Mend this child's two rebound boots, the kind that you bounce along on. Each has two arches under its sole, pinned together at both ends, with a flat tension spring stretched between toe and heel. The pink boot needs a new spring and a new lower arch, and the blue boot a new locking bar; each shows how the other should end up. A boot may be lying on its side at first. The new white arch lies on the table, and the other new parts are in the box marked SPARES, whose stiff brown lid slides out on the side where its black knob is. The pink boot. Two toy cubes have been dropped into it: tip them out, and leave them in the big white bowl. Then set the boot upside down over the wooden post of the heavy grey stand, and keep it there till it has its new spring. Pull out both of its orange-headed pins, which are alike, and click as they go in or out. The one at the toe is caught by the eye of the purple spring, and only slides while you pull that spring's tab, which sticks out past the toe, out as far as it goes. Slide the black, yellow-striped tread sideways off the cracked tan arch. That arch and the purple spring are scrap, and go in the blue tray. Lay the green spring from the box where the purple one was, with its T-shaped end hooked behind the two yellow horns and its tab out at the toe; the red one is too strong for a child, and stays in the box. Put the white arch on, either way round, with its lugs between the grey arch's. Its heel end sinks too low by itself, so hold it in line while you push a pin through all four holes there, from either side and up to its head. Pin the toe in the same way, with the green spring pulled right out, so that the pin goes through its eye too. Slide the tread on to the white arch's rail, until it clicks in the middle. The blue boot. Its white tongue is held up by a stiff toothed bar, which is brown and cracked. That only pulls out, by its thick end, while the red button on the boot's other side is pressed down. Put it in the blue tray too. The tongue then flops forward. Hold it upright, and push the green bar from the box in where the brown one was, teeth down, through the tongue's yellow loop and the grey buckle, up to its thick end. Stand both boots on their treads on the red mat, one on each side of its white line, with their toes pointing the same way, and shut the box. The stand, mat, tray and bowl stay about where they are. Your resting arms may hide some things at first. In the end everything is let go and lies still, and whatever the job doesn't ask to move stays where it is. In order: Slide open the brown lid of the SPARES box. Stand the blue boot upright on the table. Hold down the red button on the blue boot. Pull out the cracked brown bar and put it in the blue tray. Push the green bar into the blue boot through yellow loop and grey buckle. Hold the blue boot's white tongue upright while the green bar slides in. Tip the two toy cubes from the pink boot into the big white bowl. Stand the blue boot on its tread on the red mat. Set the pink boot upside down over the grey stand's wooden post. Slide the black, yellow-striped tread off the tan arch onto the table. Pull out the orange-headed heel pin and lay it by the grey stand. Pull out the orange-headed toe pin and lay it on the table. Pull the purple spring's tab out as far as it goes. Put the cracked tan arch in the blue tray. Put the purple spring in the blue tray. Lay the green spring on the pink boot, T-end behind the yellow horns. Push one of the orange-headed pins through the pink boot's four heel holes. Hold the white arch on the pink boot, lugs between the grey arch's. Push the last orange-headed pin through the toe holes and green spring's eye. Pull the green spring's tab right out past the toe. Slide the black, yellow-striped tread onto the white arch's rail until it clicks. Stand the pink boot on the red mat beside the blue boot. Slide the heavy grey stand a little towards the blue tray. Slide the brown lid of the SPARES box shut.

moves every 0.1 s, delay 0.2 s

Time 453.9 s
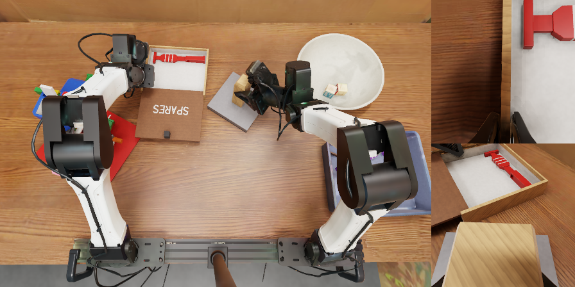C572 R525687355429549551556495583042 L449702375505582557600499493006

R527511495495507497490 L498494495500499499495
R530510496496508496490 L490484496502498500495
R532514496495508496490 L494492498501499500495
R533519496493509496490 L498500500500500500495
R533518496493509496490 L499500501500500500521
R532518496493509496490 L497499500500500500521
R532518496493509496490 L497499500500500500514
R533518496493509496490 L497499501
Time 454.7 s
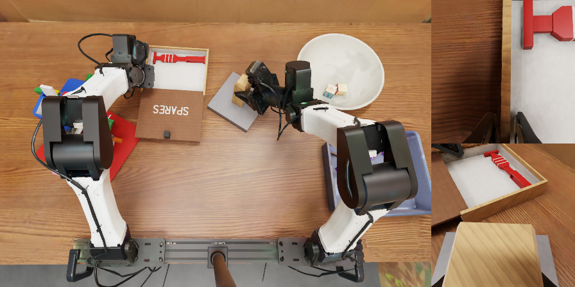C572 R525687355429549551556495583042 L449702375505582557600499493018

R533518496493509496490 L497499500
R532518496493509496490 L497499500
R532518496493509496490 L497489497501499500500
R532518496493509496490 L497480494502499500500
R526512496495506497490 L498478493
R521507496496505498490 L498477492
R516504496497503498490 L498477494
R513501496498502499490 L498481493
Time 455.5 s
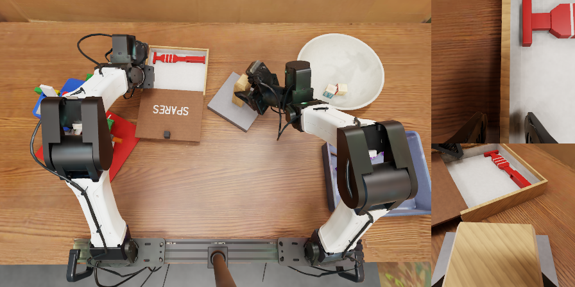C572 R525687355429549551556495583042 L449701374505582557600499493026

R511499496 L498484493
R509497496499501500490 L499485493
R508496496 L499485494
R510499496 L498484493
